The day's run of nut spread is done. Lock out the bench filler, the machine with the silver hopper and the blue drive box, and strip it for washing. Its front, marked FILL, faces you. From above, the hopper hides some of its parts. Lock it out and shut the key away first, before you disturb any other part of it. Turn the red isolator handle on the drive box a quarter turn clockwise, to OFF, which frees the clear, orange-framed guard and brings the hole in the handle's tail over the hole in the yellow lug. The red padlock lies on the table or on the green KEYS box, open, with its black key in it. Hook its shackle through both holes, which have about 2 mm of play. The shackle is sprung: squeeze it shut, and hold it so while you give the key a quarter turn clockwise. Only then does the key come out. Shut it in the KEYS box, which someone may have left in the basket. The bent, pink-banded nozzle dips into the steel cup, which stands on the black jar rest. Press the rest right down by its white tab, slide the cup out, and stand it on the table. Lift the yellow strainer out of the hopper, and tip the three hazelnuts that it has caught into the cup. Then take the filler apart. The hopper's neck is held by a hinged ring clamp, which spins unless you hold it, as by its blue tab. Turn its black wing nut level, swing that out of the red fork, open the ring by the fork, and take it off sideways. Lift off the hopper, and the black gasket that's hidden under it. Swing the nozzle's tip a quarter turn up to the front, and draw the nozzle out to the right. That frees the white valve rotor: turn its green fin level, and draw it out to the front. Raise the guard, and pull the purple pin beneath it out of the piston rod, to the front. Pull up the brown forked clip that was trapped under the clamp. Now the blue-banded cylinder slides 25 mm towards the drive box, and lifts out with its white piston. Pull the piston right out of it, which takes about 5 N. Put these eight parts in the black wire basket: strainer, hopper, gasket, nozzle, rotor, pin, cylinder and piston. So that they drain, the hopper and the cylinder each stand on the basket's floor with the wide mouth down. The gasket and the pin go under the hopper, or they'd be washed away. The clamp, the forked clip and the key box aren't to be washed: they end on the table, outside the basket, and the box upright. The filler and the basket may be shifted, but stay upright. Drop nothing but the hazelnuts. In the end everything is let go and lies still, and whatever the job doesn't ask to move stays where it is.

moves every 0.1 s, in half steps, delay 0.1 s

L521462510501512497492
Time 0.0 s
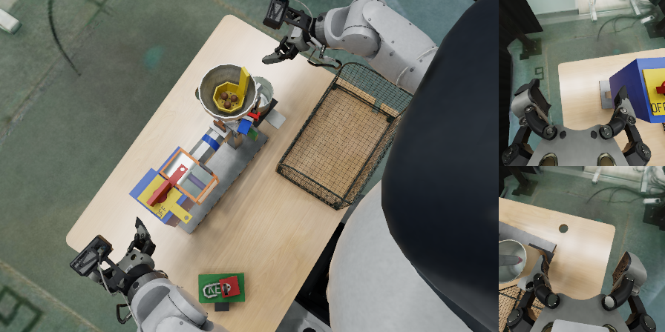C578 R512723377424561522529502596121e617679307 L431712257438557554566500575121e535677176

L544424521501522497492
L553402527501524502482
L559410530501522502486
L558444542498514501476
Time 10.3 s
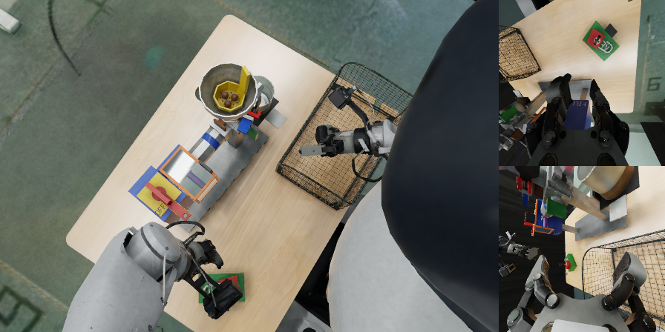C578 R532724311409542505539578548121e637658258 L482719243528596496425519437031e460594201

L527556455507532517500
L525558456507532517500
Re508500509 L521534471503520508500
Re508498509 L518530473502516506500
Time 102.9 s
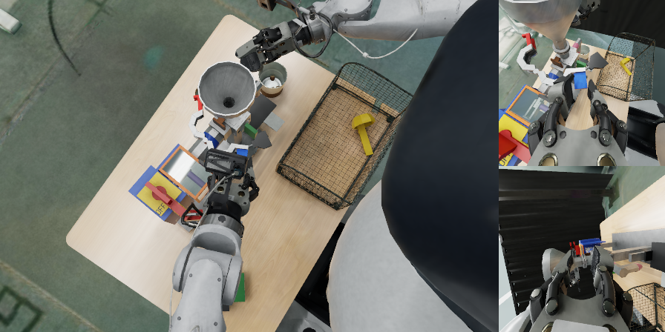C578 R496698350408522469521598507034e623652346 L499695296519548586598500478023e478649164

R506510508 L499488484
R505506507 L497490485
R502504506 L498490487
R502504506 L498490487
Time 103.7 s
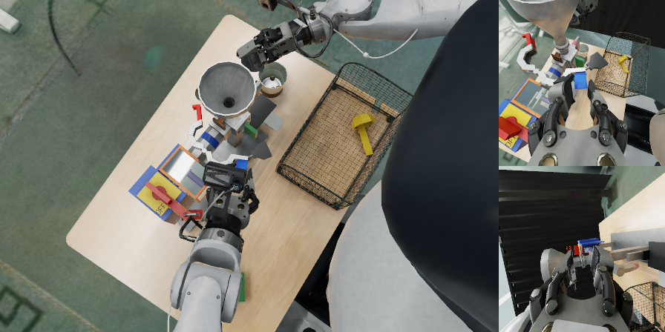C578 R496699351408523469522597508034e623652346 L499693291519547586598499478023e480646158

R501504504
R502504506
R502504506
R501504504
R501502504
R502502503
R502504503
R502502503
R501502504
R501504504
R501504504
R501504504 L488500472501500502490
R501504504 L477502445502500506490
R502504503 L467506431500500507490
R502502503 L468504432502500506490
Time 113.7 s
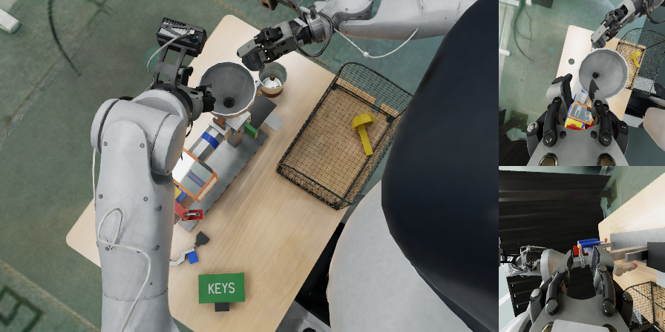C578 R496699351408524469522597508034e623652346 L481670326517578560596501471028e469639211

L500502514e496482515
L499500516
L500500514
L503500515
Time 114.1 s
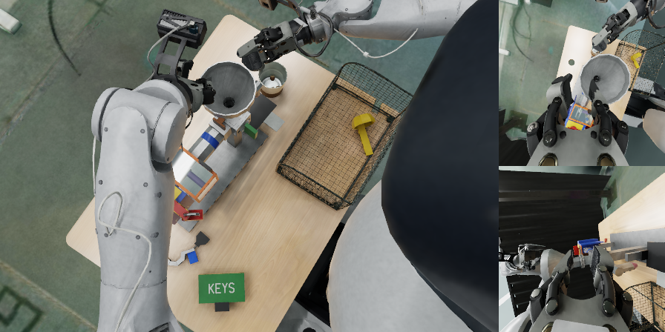C578 R496699351408524469522597508034e623652346 L481670329517578559596500472028e469637214

L501502509
hold
hold
hold
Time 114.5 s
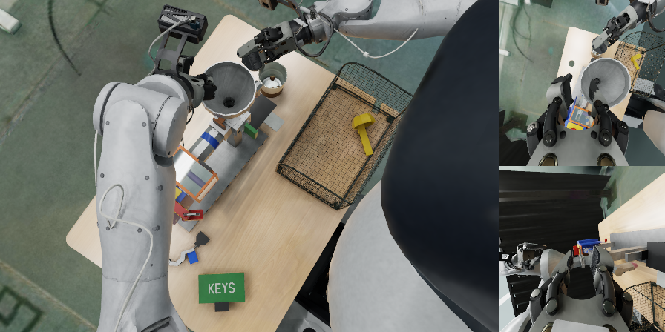C578 R496699351408524469522597508034e623652346 L481670330518578559596500472028e469637215

hold
L498518504
L498536508498498501500
L501540504
L504530502
L500522500
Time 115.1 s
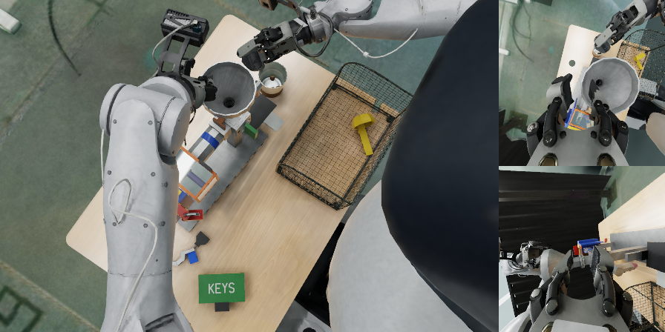C578 R496699351408524469522597508034e623652346 L480675332516579559596501472028e470638216

L502522499
L502516499499500498472
L502508499499500498472
L502502499500500500484
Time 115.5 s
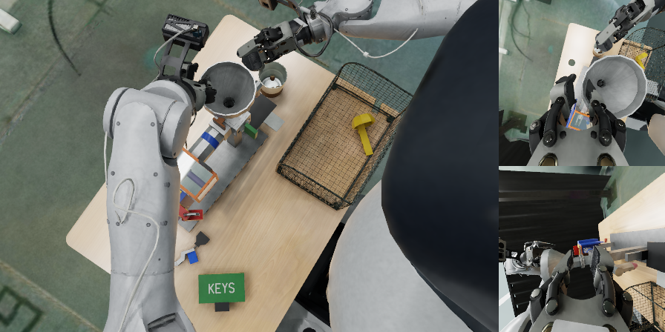C578 R496699351408524469522597508034e623652346 L480678332517579559596500472010e471639216

hold
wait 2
L502478499
L502456499
L498438501
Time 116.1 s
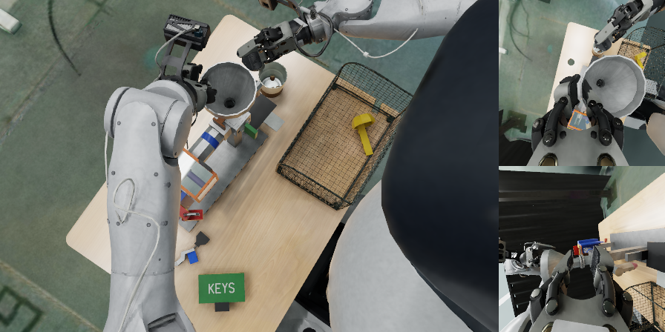C578 R496699351408524469522597508034e623652346 L481677331517580558596500472003e470639216

L496434505
L497458502
L499478503
L501494502
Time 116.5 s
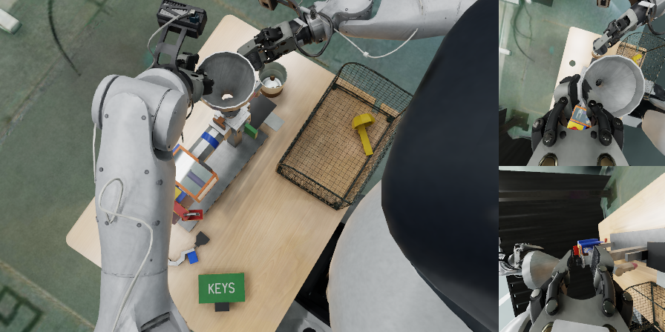C578 R496699351408524469522597508034e623652346 L481668331517579559596501472003e469635217

L498494501
L498494501
L498494501
L498494501
L498494501
L498496501
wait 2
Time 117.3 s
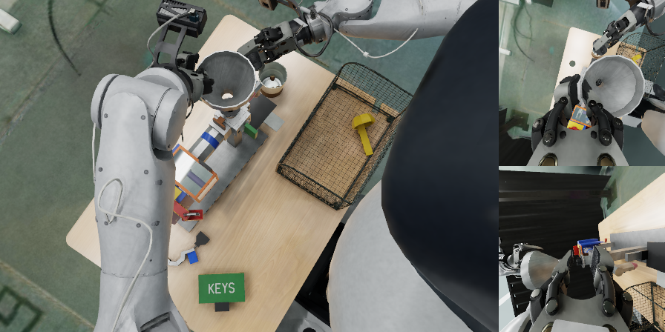C578 R496699351408524469522597508034e624652346 L480667331517579559596501472003e469635217

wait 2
R507502471504504495495 L499504488499496491497
R513502442506506488495 L499508477496492481497
R520502416509504484500 L493512468496488476497
R513500445506502491500 L494508477498492487497
R515498444504502492493 L497508478498492487497
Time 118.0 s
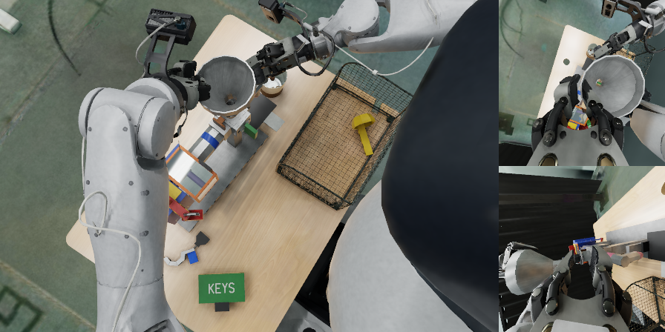C578 R498700342408532475530595511030e628648347 L480668328523578559597489477003e469637213

R518502441506508491493 L499510474496490481497
R522500419503508491495 L492514467495490479497e492504467
R516502445501504494500 L494510477498494487497e490496475
R513502442501504497492 L494508480498492487497
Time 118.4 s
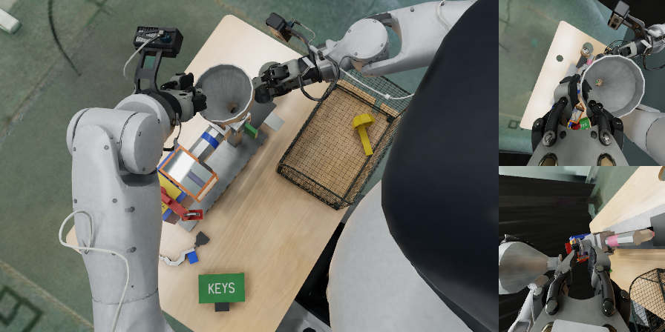C578 R501700331409538481536592512023e632645346 L479670323529576559596477483003e468639209

R516504438501510497493 L499508474496490481497
R520504416498510497495 L494512467495490479497
R513502445498506497500 L495510479496494488497
R506504442496506501493e511532466 L495508479497492485497
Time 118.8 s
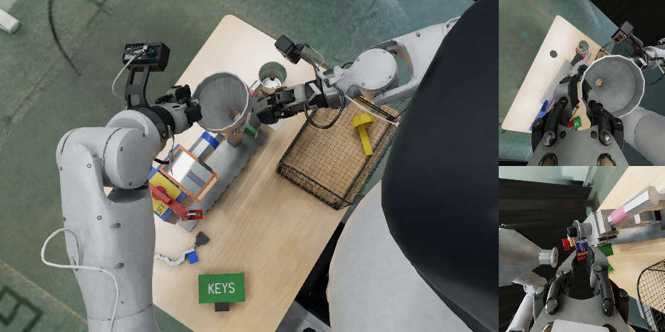C578 R504701321409540488539591511016e634647343 L479671318534573559593465489003e468640204

R506508438497512502493e512546450 L496508473496490481497
R506512418491516504500 L492514467495488479497
R505508443492510503500 L497510478498494487497e496498476
R492516447493508505493 L497510478497494485497e496496476
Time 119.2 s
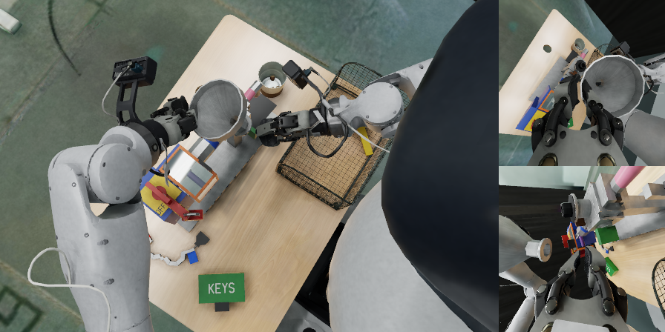C578 R505703309408539495538592506007e636655335 L478672314540570560588454496003e468642199

R484522445497512507493 L496510473495492482497
R480530429492514506500 L494514467495488479497
R485518454493508505500 L494510477498492487497
R476522461495506503500 L495510479497494485497
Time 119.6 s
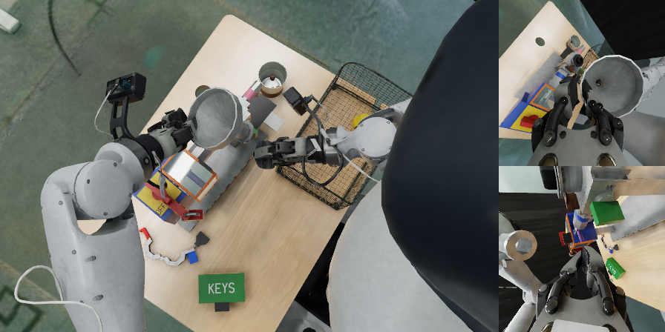C578 R503707299407536501536593501000e634664324 L477674309545566560582443502003e468643195

R466532461498510504500 L497506475496492481497
R458540446496510505500 L492514467494488477497
R472524463496506505500 L494512477495492486497
R468524471497506502500 L497510478498494487497
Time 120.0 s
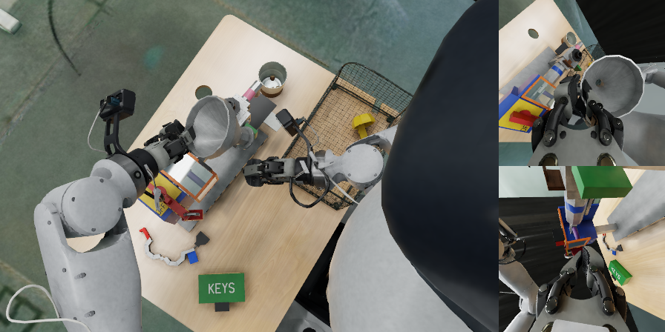C578 R497713292406533505533594498000e629672315 L476675304549562562574433507003e469645190

R458534471501506502500 L496508473496492481497e501500470
R450542459499506503500 L493514466494488477497e502500464
R467524474e469522456 L495512479496492488497
R464524476500504500500e466520458 L497512478496494488497
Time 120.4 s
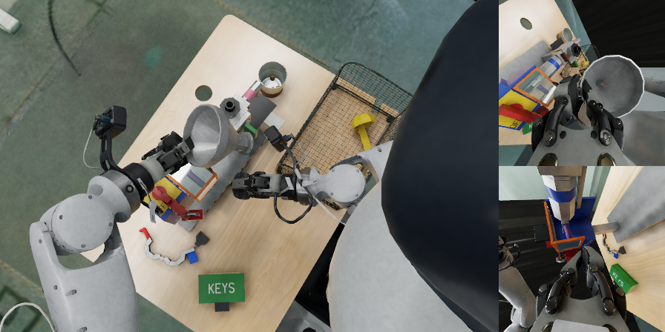C578 R490720286406532509532595496000e621677307 L476676300553557563565425513003e470645185

R454536476 L499508474496492481497
R446544467502504499500 L494514467494488477497
R464524479 L495512479495492486497
R483506490 L495512472496490481497
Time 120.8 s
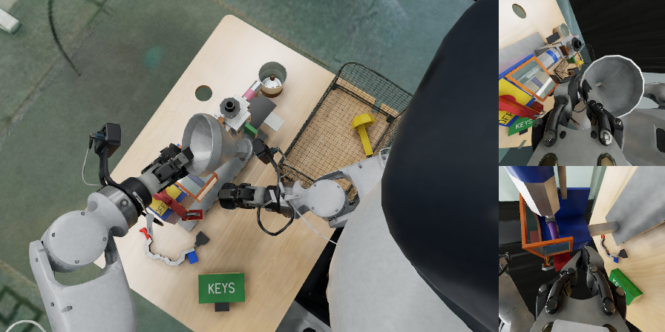C578 R483728281406533512533594497000e614681300 L475678295556552565555418518003e471647181

R494498499 L494512460495486472497
L491522448492484467497
R499496498 L492520450492484464497
R499496498 L492520450492484464497
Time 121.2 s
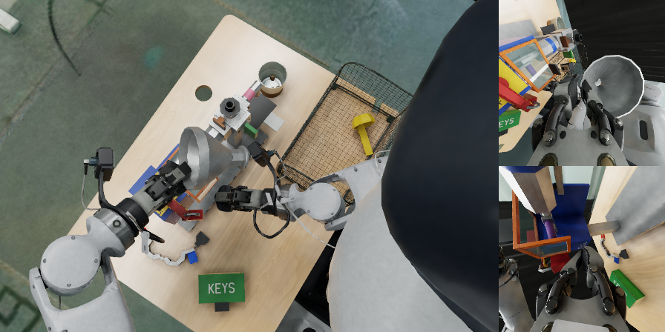C578 R481728281406533512533594496000e612681299 L474679288559542569536410524003e474648175

L491520448492484467497
L492520450492484467497e515496458
L492520450493484466497
L492524450491484465497
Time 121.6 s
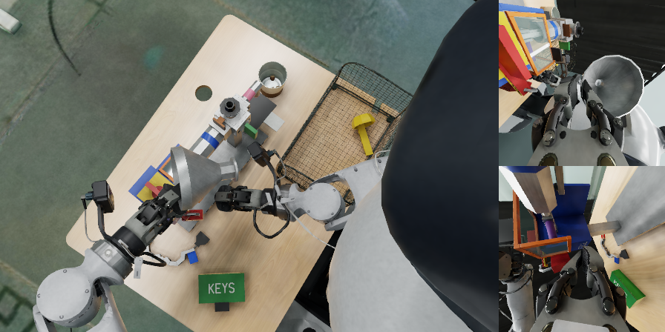C578 R481728281406533512533594497000e612681299 L472682279560530574510405530003e478649167

L494524449491484465497
L492518450493484466497
L492520450493484466497
L493520451491484465497
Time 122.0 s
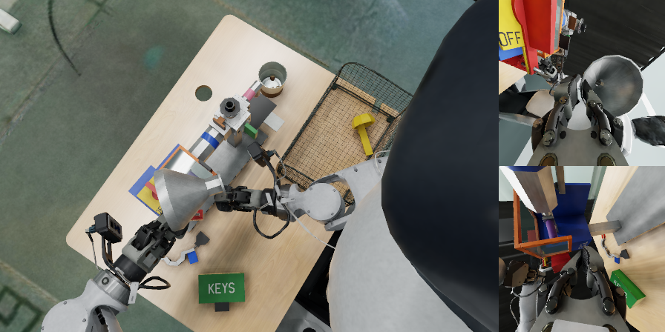C578 R481728281406533512532595496000e612681299 L470685270557519580483408534003e481649160

L494520449491484465497
L494518449493484466497
L494520449493484466497
L497514468495492479497
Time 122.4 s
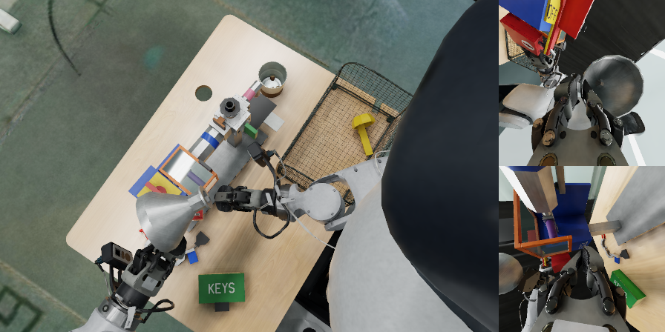C578 R481728281406533512532595496000e612681299 L469688260551509586457417534003e485649154

L500512471495494482497
L498508472495492479497
L497514468495490479497
L500508478496494488497
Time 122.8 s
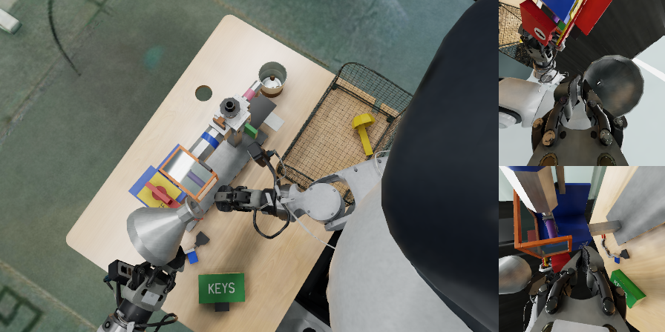C578 R481728281406533512532595496000e612681299 L468690255547504588443425533003e488648151

L500506483496496491497
L499504484498496489497
L500506483496496488497
L500508483496496488497
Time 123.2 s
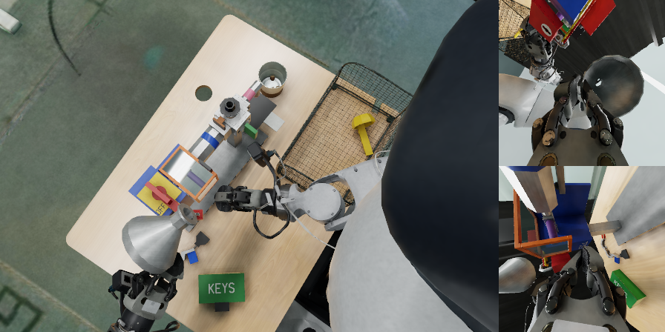C578 R481728281406533512532595496000e612681299 L467691252543502590436430533003e489647149

L499506481498496489497
L499506481498496489497
L500506486499496491497
L502504492
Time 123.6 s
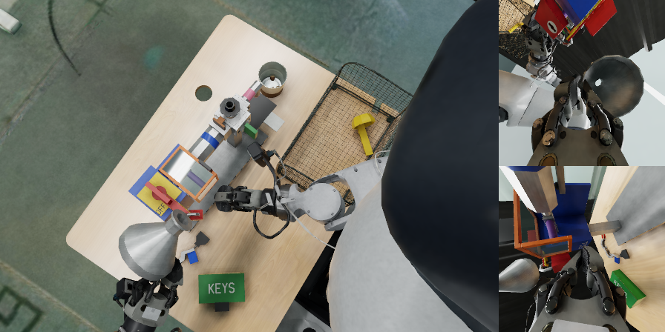C578 R481728281406533512532595496000e612681299 L467692249541500591431435531003e490647147

L502502496e493490497
Le492490498
L503502498
hold
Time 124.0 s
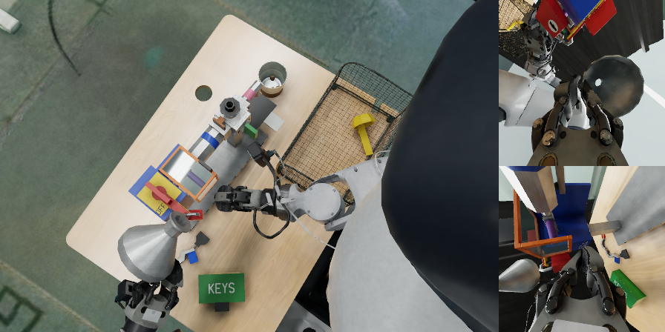C578 R481728281406533512532595496000e611681299 L467692248540500592429436531003e490646147

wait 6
R482502512
R467504525498500501500
R476486521
R493468507
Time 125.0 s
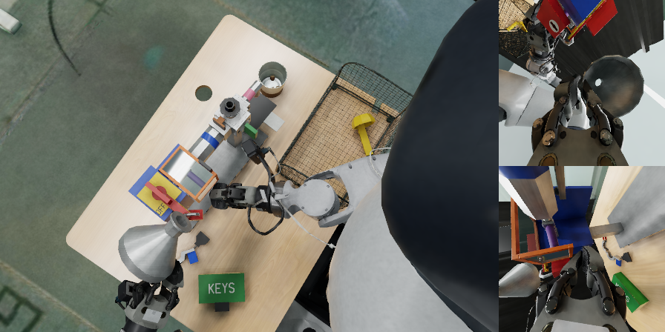C578 R478728283406533511532595496000e610682300 L467692248540500592429436531003e490646147

R509440492
R515420490
R510406493500500507500
R502404499500502507500e522496490
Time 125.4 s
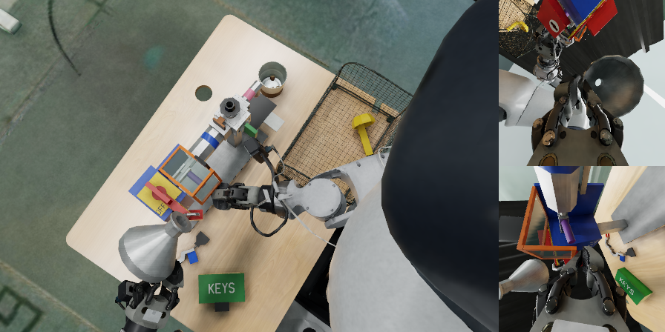C578 R481718281407534511534594496000e613681300 L467692248540500592429436531003e490646147

R492406510e510498486
R485410517
R478414525
R470418528
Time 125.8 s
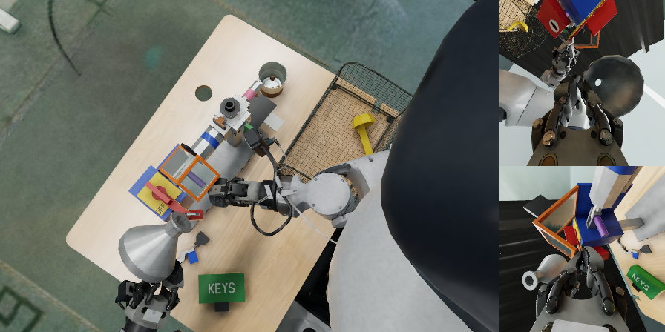C578 R480702281406533512533594496000e614681299 L467692248540500592429436531003e490646147

R461424534
R456428538
R447436544
R442444547
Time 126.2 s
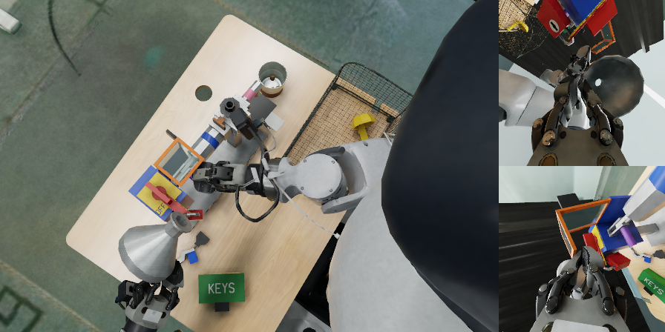C578 R472689287406533512533594496000e608682299 L467692248540500592429436531003e490646147

R464466532e465504495
R486486515e489502491
hold
hold
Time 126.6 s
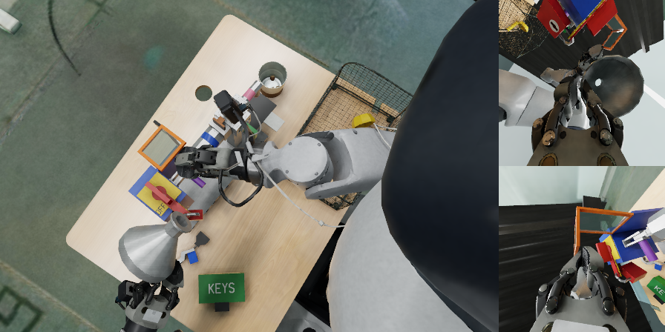C578 R467683292406531512531595496000e602683299 L467692248540500592429436531003e490646147

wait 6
R524510486502496496514
R550522473504492495506
R540518477502494496500
R535506498509486489500
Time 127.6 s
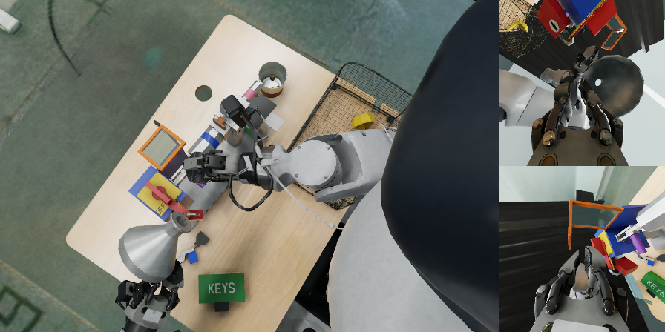C578 R472685290406533510533594498006e606682301 L467692248540500592429436531003e490646147

R538492513515478483505
R530486516518474480512
R516488509518474480511
R489500495522478480516
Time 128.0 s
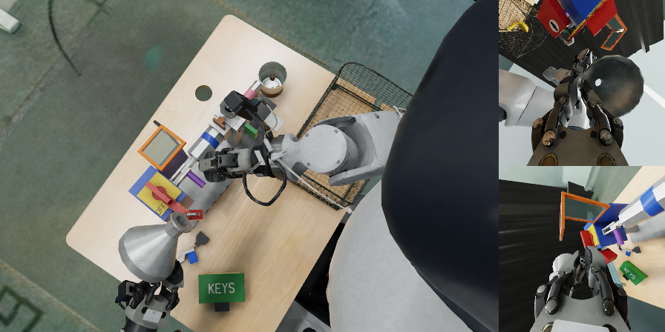C578 R479686290411546499545588512011e607680310 L467692248540500592429436531003e490646147

R471514483526482482512
R470534474530484484510
R479548488540486487505
R492556496541486489500
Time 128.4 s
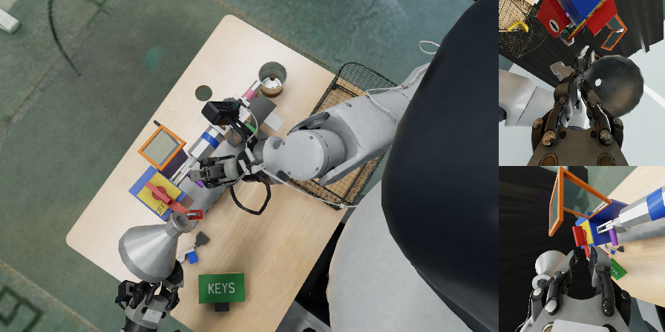C578 R475692286418558498554578533026e592676326 L467692248540500592429436531003e490646147

R502558496538486488500e433450561
R509556503536490489500e441454548
R511544505532492493500
R511536502524492493500
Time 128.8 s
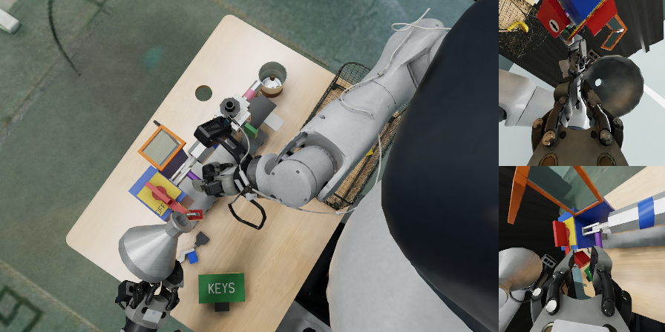C578 R476703285423563507556562554028e580667337 L467692248540500592429436531003e490646147

R507520500514494495500e471476518
R504514502513496498500
R503514505513496498500
R507520500511496498500e478484510
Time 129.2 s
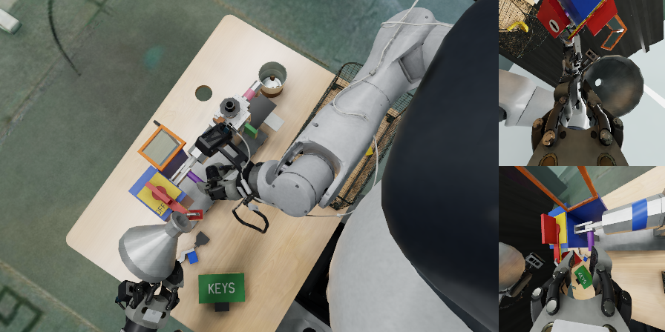C578 R478708286424564512556554563028e575664339 L467692248540500592429436531003e490646147

R506516501511498498500
R504512502511496498500
R504512499508496497500e478482508
R506514501508498497500e474478508
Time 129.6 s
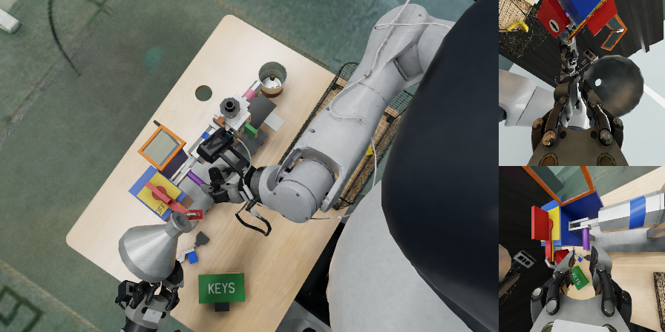C578 R479711286426565514556549567028e572662340 L467692248540500592429436531003e490646147

R502508503509498499500
hold
hold
hold
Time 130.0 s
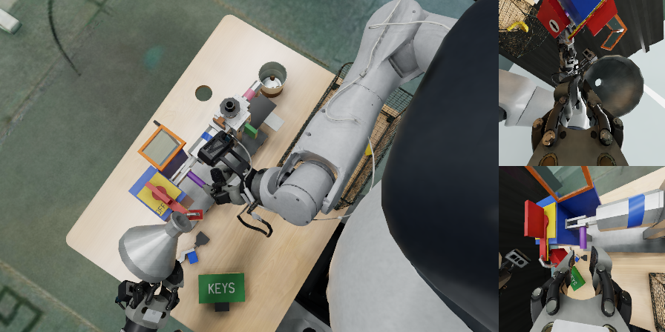C578 R480712286426565516555546570028e569660341 L467692248540500592429436531003e490646147

hold
R482514503
R463528503
R463528506
R472520505e462472502
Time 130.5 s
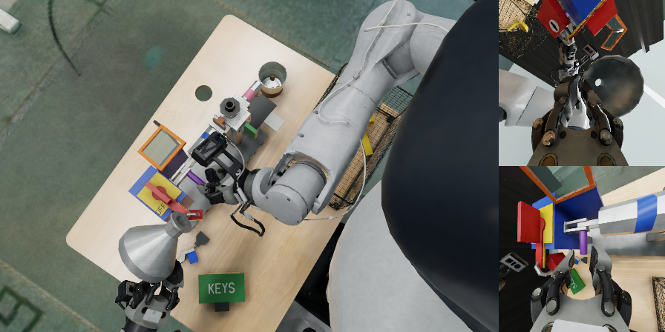C578 R475716287426565516556545570028e567659340 L467692248540500592429436531003e490646147

R485510503500500500472e472474505
R491498504501498502472
R498498501500500500484
R498498501500500500486
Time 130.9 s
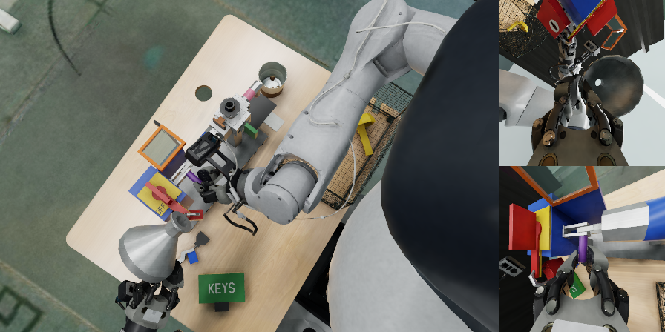C578 R473718287426565516555545570015e562656340 L467692248540500592429436531003e490646147

R498498501500500500486
R500500500498500501486
R510500490
R520498484
R525500480
